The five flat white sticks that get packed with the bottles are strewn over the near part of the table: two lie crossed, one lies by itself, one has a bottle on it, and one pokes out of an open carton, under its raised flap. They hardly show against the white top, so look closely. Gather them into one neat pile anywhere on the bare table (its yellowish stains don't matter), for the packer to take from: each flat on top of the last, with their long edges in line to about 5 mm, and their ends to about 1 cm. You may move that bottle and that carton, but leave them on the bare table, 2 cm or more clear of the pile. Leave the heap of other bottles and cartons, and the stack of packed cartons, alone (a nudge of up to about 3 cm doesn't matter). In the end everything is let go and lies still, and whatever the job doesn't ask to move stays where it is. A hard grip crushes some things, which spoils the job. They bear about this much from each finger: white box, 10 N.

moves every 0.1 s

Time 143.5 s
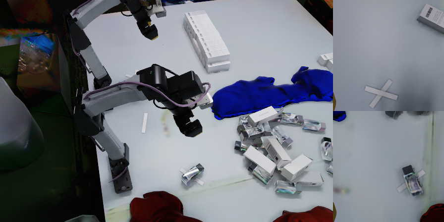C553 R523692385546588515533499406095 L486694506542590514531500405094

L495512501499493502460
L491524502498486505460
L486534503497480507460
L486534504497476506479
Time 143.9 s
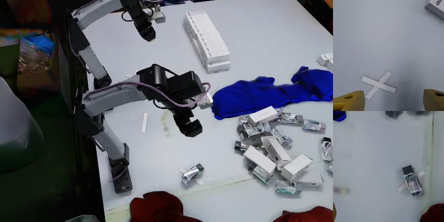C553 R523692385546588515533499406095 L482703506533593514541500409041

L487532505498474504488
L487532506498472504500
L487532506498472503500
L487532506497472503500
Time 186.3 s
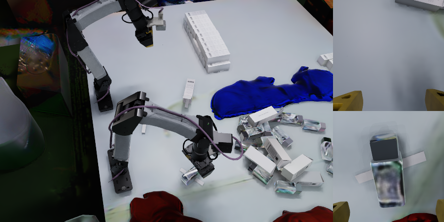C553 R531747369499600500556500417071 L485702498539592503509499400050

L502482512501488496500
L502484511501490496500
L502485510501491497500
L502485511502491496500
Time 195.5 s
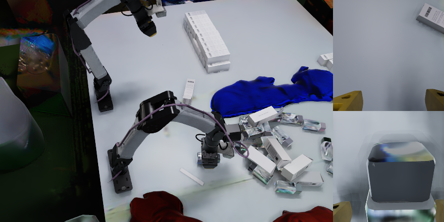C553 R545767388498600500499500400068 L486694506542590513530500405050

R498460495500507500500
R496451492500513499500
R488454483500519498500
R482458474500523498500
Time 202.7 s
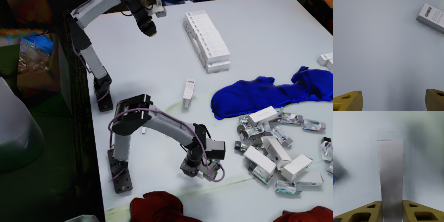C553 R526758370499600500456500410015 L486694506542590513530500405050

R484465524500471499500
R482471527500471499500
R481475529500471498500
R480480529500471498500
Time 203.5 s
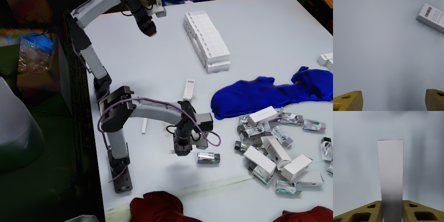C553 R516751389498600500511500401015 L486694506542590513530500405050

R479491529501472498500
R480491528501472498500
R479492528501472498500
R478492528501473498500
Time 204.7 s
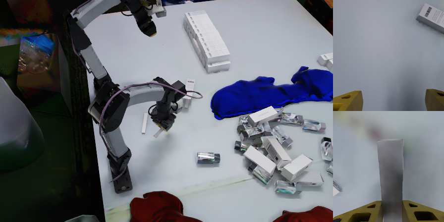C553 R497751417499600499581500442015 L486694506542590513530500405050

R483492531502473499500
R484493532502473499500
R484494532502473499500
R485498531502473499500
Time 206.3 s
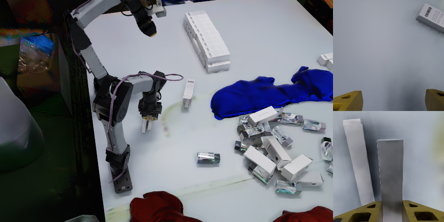C553 R483758433499600499600501491015 L486694506542590513530500405050

R496499503
R497498502
R497497501
R497497501
R497497500
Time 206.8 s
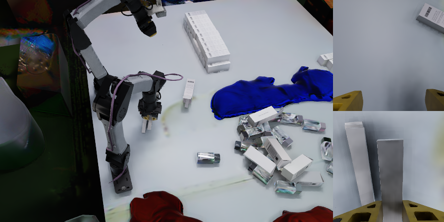C553 R483759433499600499600500491015 L486694506542590513530500405050

R497497500
R498497500
R499497500
R499497500
R500497500
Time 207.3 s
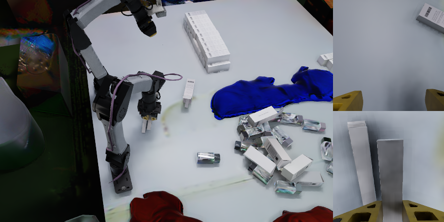C553 R483759433499600499600500492015 L486694506542590513530500405050

R500497500
hold
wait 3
R493505502
R487509504
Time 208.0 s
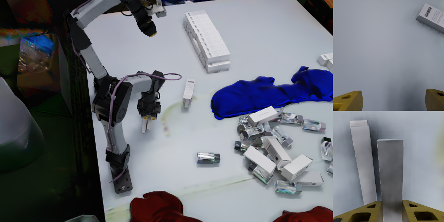C553 R482759433500600499600500493015 L486694506542590513530500405050

R487509505
R489509506501501499500
R492509507
R491510507
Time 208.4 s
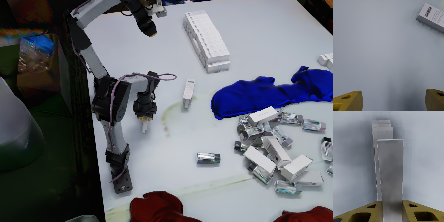C553 R477761434499600499600501496015 L486694506542590513530500405050

R493509506
R496507506501503499500
R499509504501503500500
R501511503
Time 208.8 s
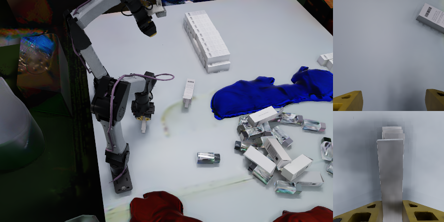C553 R475762435500600500600500496015 L486694506542590513530500405050

R501512502
R501511502
R501511502
R501510502
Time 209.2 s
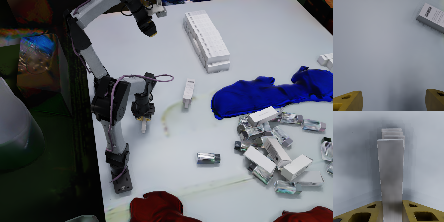C553 R475763435500600501600500496015 L486694506542590513530500405050

R501509501
R500508501
R500508501
R500508501498503500500
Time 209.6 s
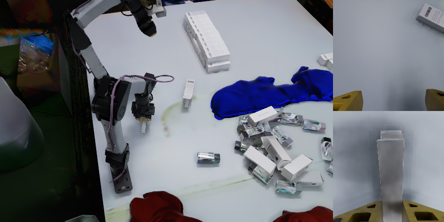C553 R476764435500600501600500495015 L486694506542590513530500405050

R500506500
R500503500
hold
hold
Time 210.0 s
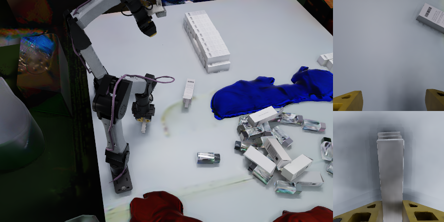C553 R476765435500600500600500493015 L486694506542590513530500405050

hold
hold
hold
hold
R501500500500499500514
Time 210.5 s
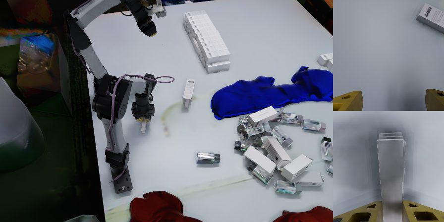C553 R475765435500600500600500493017 L486694506542590513530500405050

R501500500500499500514
R501500500500499500509
hold
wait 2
R500490500
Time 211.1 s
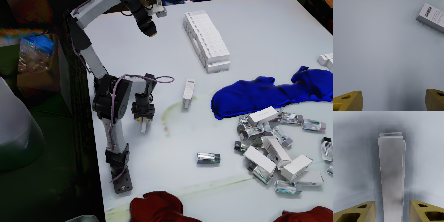C553 R475765435500600500600500493028 L486694506542590513530500405050

R500480500
R513470504507501500506
R527461510516503498506
R539467513522504498500
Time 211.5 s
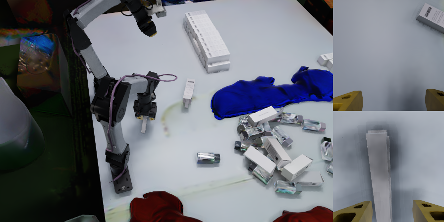C553 R480760435500600505600500490033 L486694506542590513530500405050

R543476516524503497500
R533486518520500498500
R533492520521498498500
R535494521523499498500
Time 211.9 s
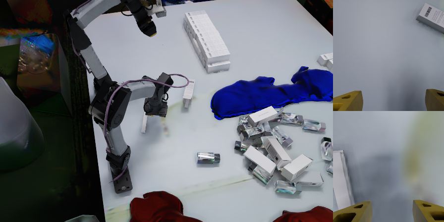C553 R492757437503598522599500486033 L486694506542590513530500405050

R533494518521499498500
R536494520522499496500
R537495523523499496500
R533497521521499497500
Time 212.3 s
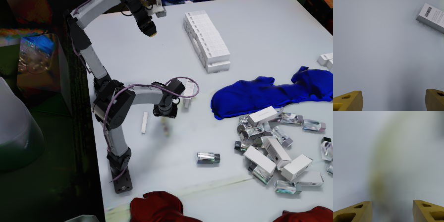C553 R503757440506592538598501482033 L486694506542590513530500405050

R536496521522500496500
R535493522522499496500
R535492521522499495500
R525491518517499496500
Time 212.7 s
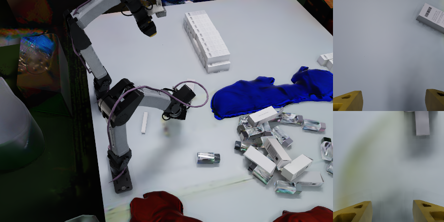C553 R513759443509585552598502480033 L486694506542590513530500405050

R520490517516498495500
R518490516515498496500
R519492513514499497500
R518493511512499497500
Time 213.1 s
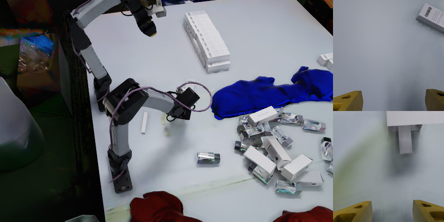C553 R518758445511580560598502479033 L486694506542590513530500405050

R515492511511499497500
R514491511511499497500
R513491510510499497500
R514491509510500497500
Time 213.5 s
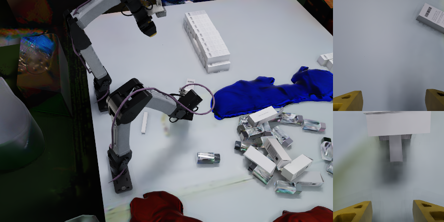C553 R521759447512576564598502479033 L486694506542590513530500405050

R513491509509500497500
R510491508508499498500
R507491507507499498500
R506491506506499499500
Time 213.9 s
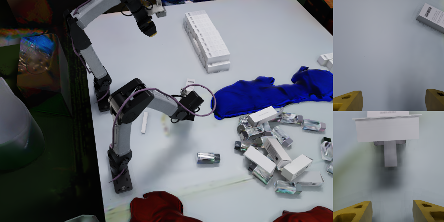C553 R523759447513574566598501479033 L486694506542590513530500405050

R505491506506499498500
R505492506505500499500
R505492506505500499500
R504493504504500499500
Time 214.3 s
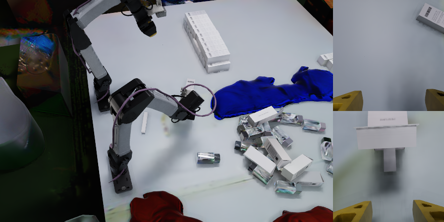C553 R524757448513572568598501480033 L486694506542590513530500405050

R503495503
R502496502
R501498501
hold
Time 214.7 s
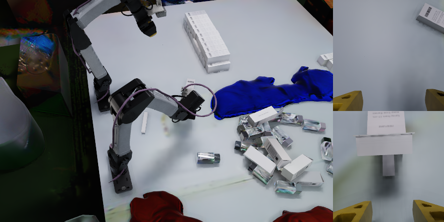C553 R524757449514570570598501480033 L486694506542590513530500405050

hold
hold
R501506508
R502513517
R503519524499499500500
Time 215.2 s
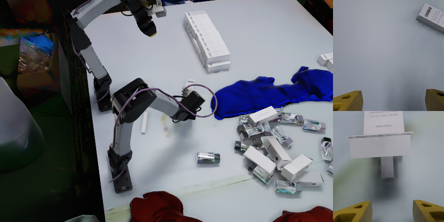C553 R525758450513570570598502479033 L486694506542590513530500405050

R504519527
R505514524
R507509519500501496500
R507507516500501496500
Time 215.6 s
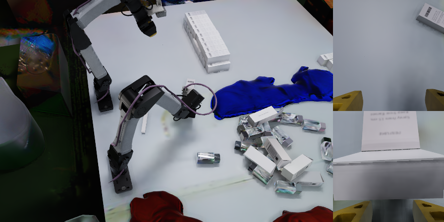C553 R525765457511571570598504481033 L486694506542590513530500405050

R506506514500501497500
R506506513
R504506511
R503504508
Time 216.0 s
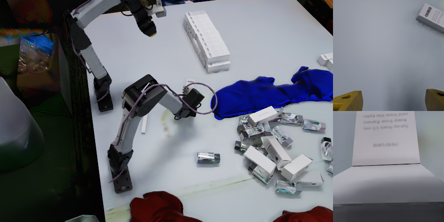C553 R526767460511570570598503481033 L486694506542590513530500405050

R502505506
R502507504
R502509504
R501507503
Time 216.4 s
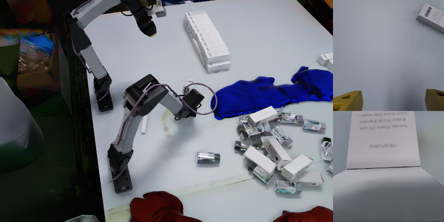C553 R526768461512569571598503481033 L486694506542590513530500405050

R500505502
R499505501
R499505501
R499505501
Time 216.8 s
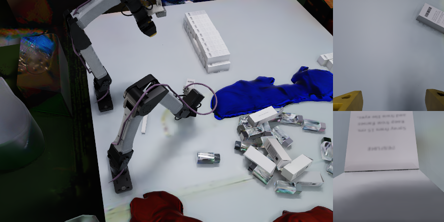C553 R527768461513569571598502481033 L486694506542590513530500405050

R499505501
R499505500
R498505499
R498505498
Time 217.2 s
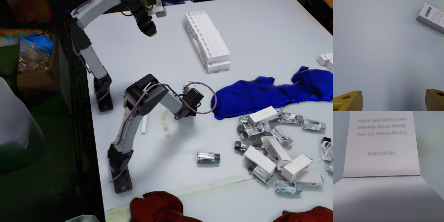C553 R527768462514569571598500480033 L486694506542590513530500405050

R498504498
R498504498
R498504498
R498504497
R497504497
R497504497
R497504497
R497504497498500501477
R497504497498500501477
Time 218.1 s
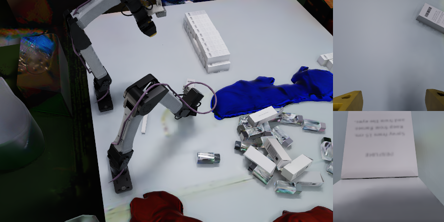C553 R527768462515569570598500480020 L486694506542590513530500405050

R497504497499500502487
R497504497
R497504497
R497504497
R497504497499500501506
R497504497
R497504497
R497504497
R497504498
R497503498
R497503498
R497503498
R497495498502499501500
R497488498505499500500
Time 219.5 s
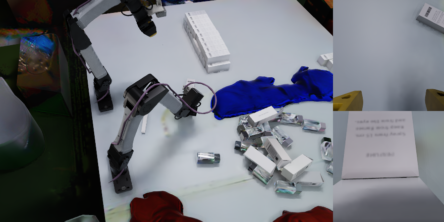C553 R527768462515569571598500480015 L486694506542590513530500405050

R495486490506498500500
R493485484506497500500
R492484472504497499500
R494484463502498498500
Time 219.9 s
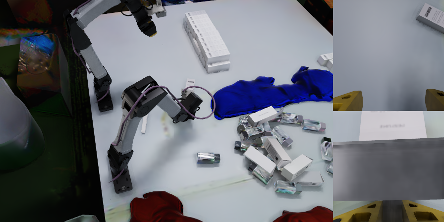C553 R524768456512568572598503481015 L486694506542590513530500405050

R496484468502498497500
R497484468502498497500
R497485467502497496500
R498485469501497496500
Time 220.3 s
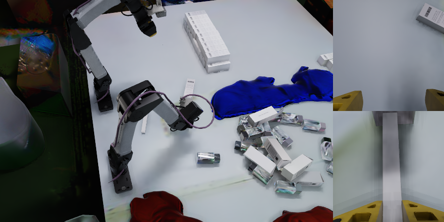C553 R521768444510570571598505481015 L486694506542590513530500405050

R498484468501498495500
R498485467501498495500
R499484470501499494500
R501483476500500494500
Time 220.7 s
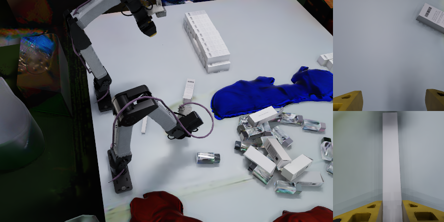C553 R519768432509572569598507480015 L486694506542590513530500405050

R488469487501497493500
R476455492502494493500
R468453494503493492500
R468457497505493490500
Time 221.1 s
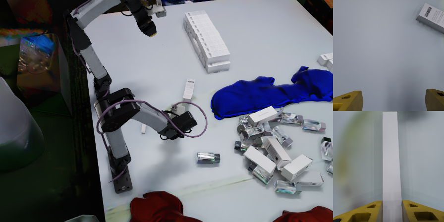C553 R509760427507573568598507482015 L486694506542590513530500405050

R465469498504493492500
R463477499504492493500
R467477501505492492500
R471479501506493492500
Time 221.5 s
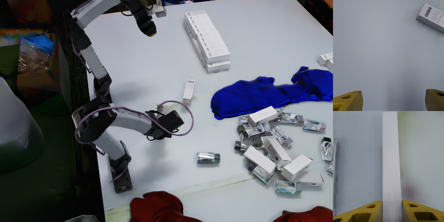C553 R494757424502574567599508488015 L486694506542590513530500405050

R482480503506495492500
R487485505506496492500
R491488507506497492500
R492490507506498492500
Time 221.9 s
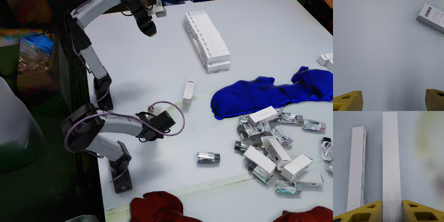C553 R485758423498574567599509493015 L486694506542590513530500405050

R497489508506499491500
R502487509507500491500
R504486510507500491500
R506485510508501490500
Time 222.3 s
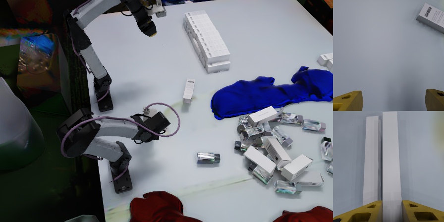C553 R480760422497575566599510494015 L486694506542590513530500405050

R507484511508500490500
R508484511508500490500
R509483512508500490500
R510483512508500490500
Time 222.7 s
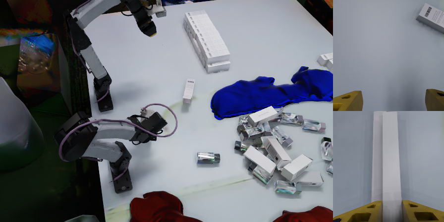C553 R478761422496576565599510494015 L486694506542590513530500405050

R513481512509500489500
R515481512509501490500
R515481512509500490500
R515481513509500490500
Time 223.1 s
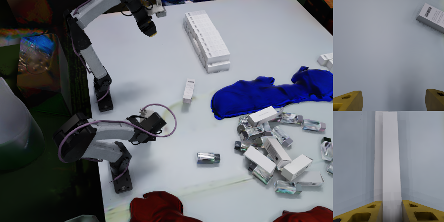C553 R478761422497575566599509494015 L486694506542590513530500405050

R515480513509500490500
R514482512508500491500
R511486509506500493500
R507490507504500496500
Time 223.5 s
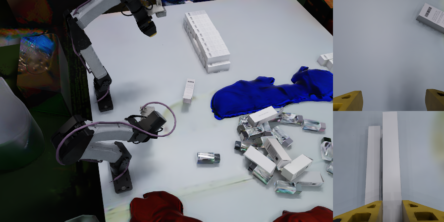C553 R480758424502572570600503494015 L486694506542590513530500405050

R504493505503500497500
R503495503
R501496502
R500498501
